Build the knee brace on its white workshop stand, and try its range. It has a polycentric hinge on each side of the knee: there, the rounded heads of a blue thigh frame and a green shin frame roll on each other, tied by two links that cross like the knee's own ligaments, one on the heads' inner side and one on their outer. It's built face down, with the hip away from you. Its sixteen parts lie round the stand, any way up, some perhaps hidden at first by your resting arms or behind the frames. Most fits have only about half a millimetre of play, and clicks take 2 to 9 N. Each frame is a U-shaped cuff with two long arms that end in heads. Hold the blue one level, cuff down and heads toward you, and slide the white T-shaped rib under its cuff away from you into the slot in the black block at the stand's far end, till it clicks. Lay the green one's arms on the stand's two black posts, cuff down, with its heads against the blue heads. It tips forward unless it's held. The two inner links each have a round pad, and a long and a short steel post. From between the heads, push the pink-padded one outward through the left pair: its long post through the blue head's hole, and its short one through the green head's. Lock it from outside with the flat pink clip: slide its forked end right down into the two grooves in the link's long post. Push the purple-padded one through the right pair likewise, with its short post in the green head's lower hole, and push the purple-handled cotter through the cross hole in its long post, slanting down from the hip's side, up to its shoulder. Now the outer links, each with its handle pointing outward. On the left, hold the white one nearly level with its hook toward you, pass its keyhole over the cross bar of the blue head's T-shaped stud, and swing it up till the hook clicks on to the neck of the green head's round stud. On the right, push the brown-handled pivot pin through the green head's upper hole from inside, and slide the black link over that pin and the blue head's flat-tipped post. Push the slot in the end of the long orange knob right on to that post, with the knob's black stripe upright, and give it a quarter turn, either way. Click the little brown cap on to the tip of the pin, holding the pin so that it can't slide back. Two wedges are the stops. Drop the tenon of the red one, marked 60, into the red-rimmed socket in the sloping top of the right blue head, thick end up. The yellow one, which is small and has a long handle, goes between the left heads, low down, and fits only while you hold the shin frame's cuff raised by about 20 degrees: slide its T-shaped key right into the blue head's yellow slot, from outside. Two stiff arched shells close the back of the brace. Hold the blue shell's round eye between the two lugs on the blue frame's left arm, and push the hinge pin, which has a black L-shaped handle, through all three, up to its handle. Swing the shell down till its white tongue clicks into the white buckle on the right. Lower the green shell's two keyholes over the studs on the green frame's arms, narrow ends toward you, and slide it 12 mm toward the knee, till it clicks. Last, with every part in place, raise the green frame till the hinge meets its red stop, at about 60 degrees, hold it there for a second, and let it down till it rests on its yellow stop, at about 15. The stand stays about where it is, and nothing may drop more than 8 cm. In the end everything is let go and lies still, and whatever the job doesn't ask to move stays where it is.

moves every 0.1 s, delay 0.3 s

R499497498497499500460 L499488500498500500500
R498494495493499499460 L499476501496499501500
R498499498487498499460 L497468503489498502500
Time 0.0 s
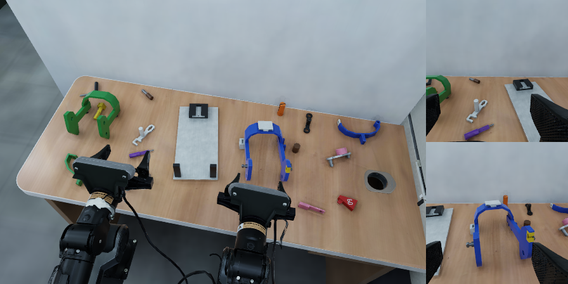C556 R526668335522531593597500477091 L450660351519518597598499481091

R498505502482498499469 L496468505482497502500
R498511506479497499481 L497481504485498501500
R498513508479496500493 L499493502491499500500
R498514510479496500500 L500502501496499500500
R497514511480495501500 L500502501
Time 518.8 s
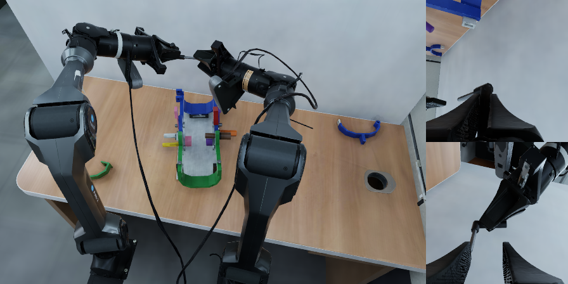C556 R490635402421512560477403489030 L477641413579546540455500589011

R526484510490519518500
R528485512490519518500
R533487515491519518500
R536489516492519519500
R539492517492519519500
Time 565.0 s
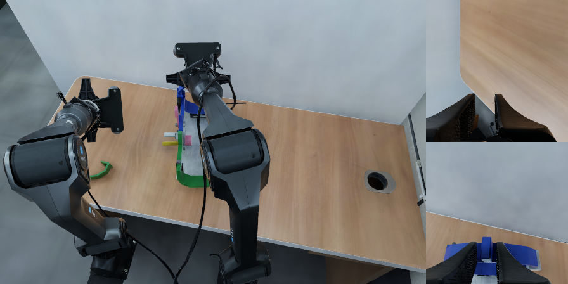C556 R490664413497571571600502502021 L413679395473573563505567426021

L499505459483495501500
L503506456482495500500
L505505459483496499500
L509506457482497497500
L512505455482498496500
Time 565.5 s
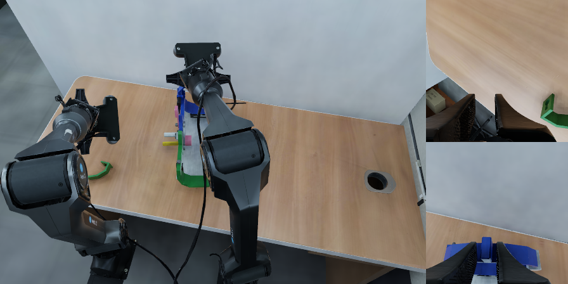C556 R490664413497571571600502502021 L411679382467581549509554416021

L513505457482499496500
L516505458482501494500
L517504461484502494500
L517503464485502494500
L515503469487502495500
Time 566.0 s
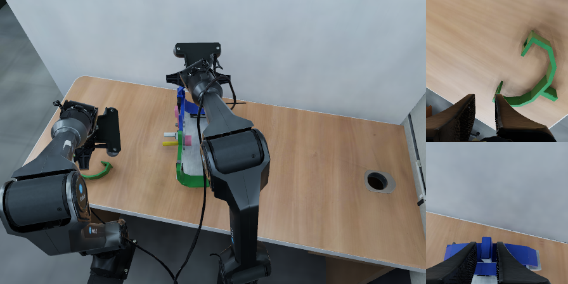C556 R490664413497571571600502502021 L414681367469590529515535408021

L510507477490502496500
L507511483492502497500
L504513487494502498500
L503512490494501498500
L502511493495501498500
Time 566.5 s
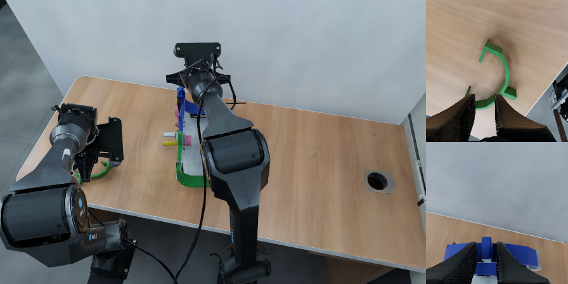C556 R490664413497571571600502502021 L419682356475595517516521404021

L502510495496501498500
L501511494496501498500
L501512494496501498500
L501509495496501498500
L502506496497501499500
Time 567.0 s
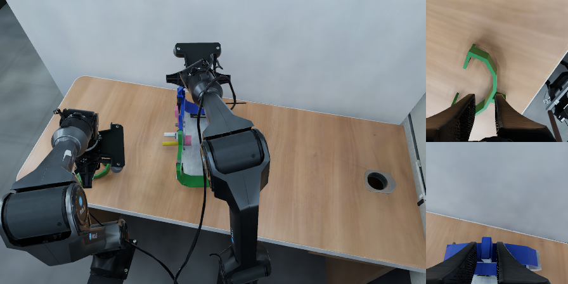C556 R490664413497571571600502502021 L419685354477596514516517403021

L502504497497501499500
L501504497497501499500
L501503498497501499500
L501503498497501499500
L501502498
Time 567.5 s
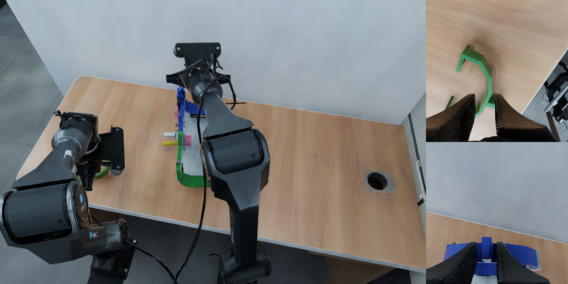C556 R490664413497571571600502502021 L419687353478597513516516403021

L500501498
hold
hold
hold
hold
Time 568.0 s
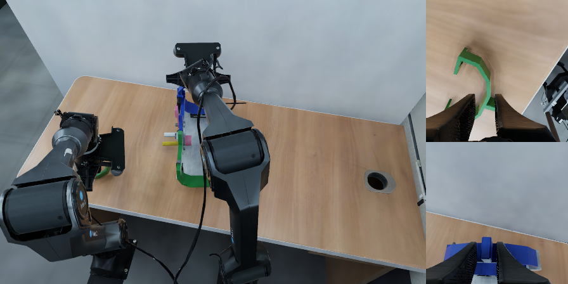C556 R490664413497571571600502502021 L420688352479597511515514402021

L499506501
L498513501500501500500
L499512500
L498513501
L497513502
L496513502
